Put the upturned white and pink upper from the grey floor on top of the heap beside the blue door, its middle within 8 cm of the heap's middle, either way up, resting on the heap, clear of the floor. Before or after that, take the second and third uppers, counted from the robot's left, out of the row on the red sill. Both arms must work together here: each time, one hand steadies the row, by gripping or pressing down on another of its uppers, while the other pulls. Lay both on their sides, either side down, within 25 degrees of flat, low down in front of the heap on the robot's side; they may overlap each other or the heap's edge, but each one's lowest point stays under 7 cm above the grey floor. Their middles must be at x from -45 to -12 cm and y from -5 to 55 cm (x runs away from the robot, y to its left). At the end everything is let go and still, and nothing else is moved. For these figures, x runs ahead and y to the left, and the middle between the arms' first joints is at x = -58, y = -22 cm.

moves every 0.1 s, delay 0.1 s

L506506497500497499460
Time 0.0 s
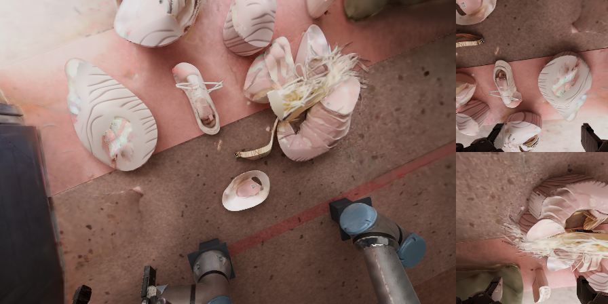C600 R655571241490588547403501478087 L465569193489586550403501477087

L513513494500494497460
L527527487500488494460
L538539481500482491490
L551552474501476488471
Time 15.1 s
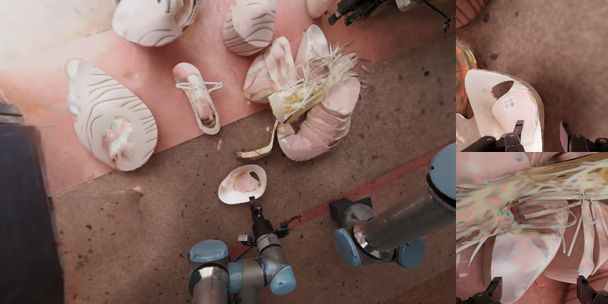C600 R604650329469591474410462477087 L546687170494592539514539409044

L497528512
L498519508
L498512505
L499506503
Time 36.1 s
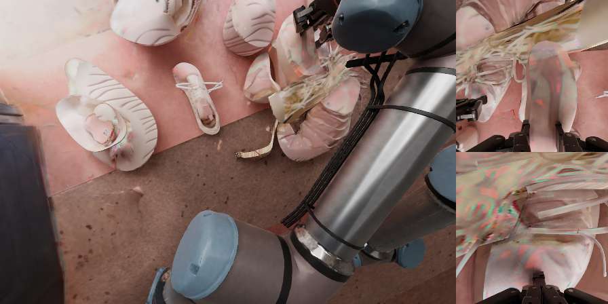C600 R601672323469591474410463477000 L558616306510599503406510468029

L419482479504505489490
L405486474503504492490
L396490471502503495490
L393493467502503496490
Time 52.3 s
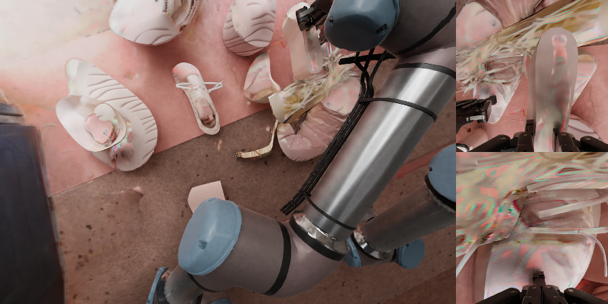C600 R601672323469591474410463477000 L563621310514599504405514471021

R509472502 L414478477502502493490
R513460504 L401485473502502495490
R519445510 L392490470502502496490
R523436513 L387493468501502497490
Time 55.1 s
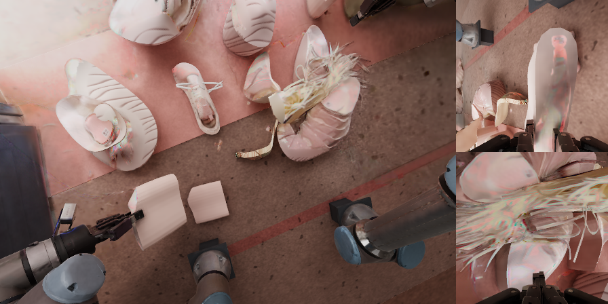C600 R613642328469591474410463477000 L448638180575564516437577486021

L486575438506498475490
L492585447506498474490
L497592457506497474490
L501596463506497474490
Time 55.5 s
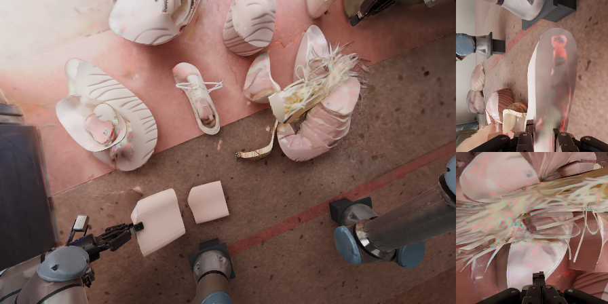C600 R613642328469591474410463477000 L444657165586547520454588489021

L502588471506497478490
L502578477505498481490
L502565485503498487490
L502555490502499492490
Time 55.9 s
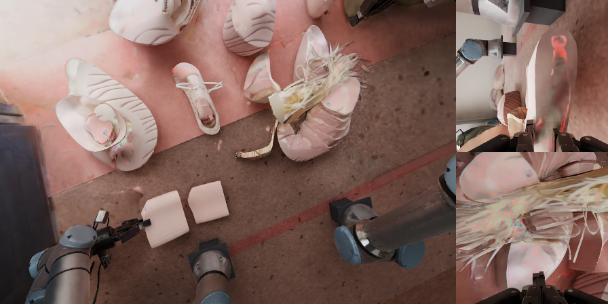C600 R613643328469591474410463477000 L445677158593530523471596493021

L501542495501499495490
L501532497
L500521499
L500512500
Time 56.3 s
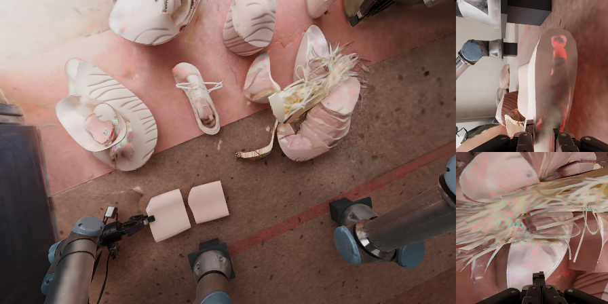C600 R613643328469591474410463477000 L445687157594526524475597493021

L500506500
L500503500
hold
hold
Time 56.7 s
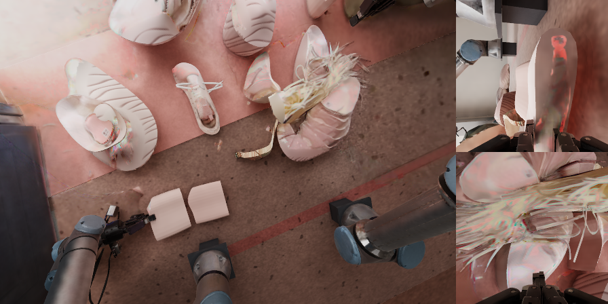C600 R613643328469591474410463477000 L445688157594525524475597493021

hold
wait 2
L499500500500500500521
L499500500500500500521
L499499500500500500521
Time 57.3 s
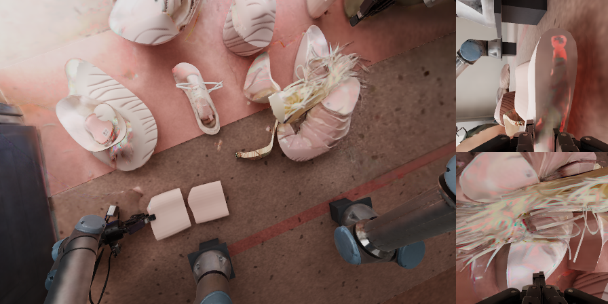C600 R613643328469591474410463477000 L445689157594525524475597493021

L499499499500501500521
L491497497500501500515
L484495495
L475487493499500502500
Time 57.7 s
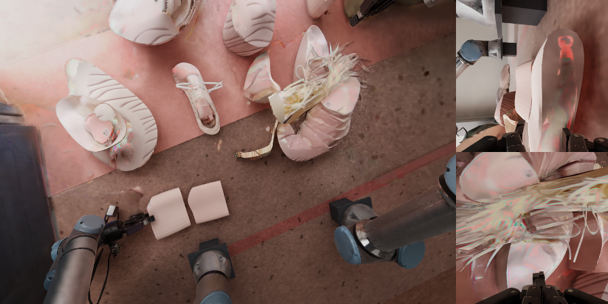C600 R613643328469591474410463477000 L444688157594525524475597494042

L468479492499500504500
L473462493497500511500
L479447495496500517500
L487437497495500521500
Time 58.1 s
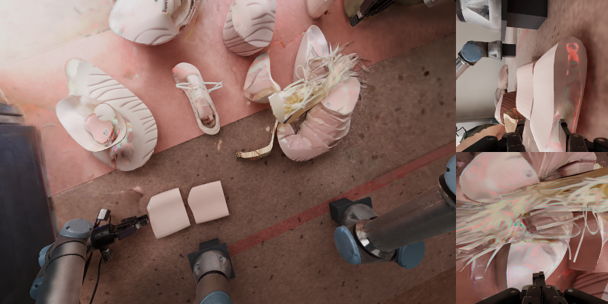C600 R613643328469591474410463477000 L437682155592531523471595492041

L493432498494500523500
L497440499495500520500
L499450499496500517500
L500466499497500512500
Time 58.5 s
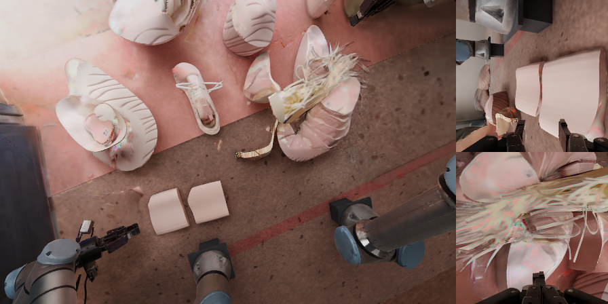C600 R613643328469591474410463477000 L435667155585547521454588488041

L501479499499500507500
L501489500499500504500
L501494500
L501497500
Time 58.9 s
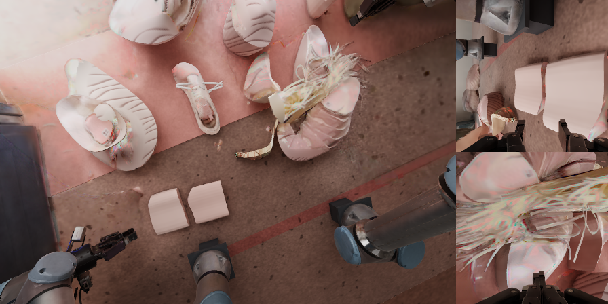C600 R613643328469591474410463477000 L435662154583552521449585487041

hold
hold
hold
hold
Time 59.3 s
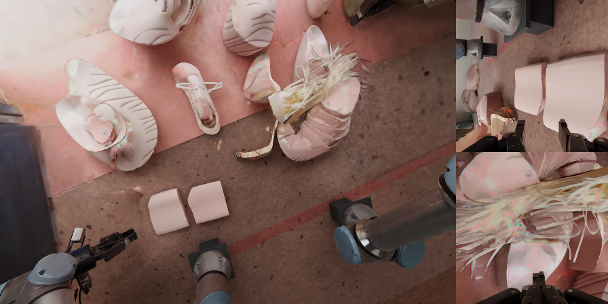C600 R613643328469591474410463477000 L435661154582553521449585487041

hold
hold
hold
hold
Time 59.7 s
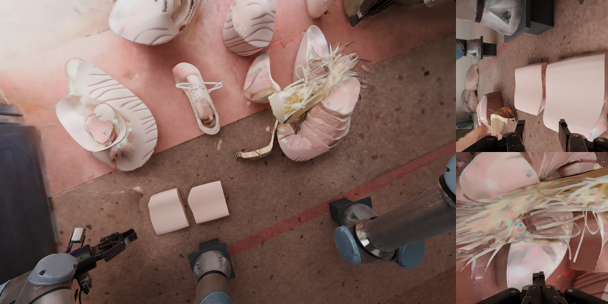C600 R613643328469591474410463477000 L435661154582553521449585487041

hold
hold
hold
hold
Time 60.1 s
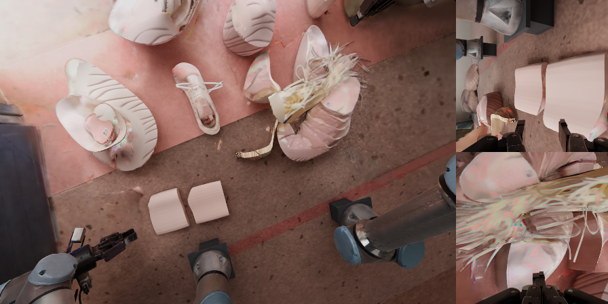C600 R613643328469591474410463477000 L435661154582553521449585487041

hold
hold
hold
hold
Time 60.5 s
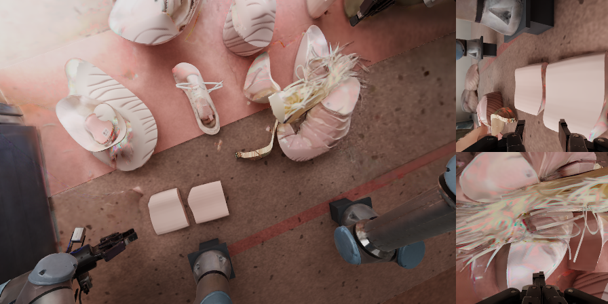C600 R613643328469591474410463477000 L435662154582553521449585487041

done
